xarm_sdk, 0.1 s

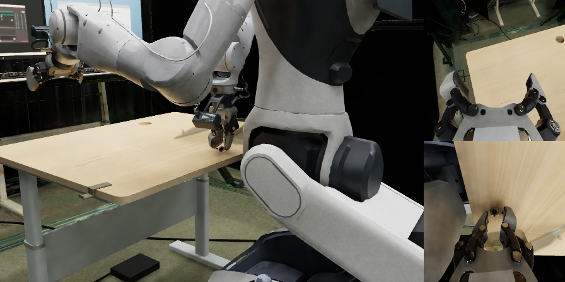R 209 62 16, 0 0 -100, 100 8 0, 15. L 561 343 190, 78 -22 -58, -27 -96 1, 126. Camera -477 998 316, 59 -77 -24, -79 -61 0
right.set_servo_cartesian([208.8, 62.1, 16.1, 179.7, -0.1, 94.8])
right.set_gripper_position(104)
left.set_servo_cartesian([561.3, 342.7, 190.1, 179.3, -54.6, -15.2])
left.set_gripper_position(850)

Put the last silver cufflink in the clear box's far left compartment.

right.set_servo_cartesian([207.5, 61.4, 26.5, 179.3, -0.7, 95.8])
right.set_gripper_position(0)
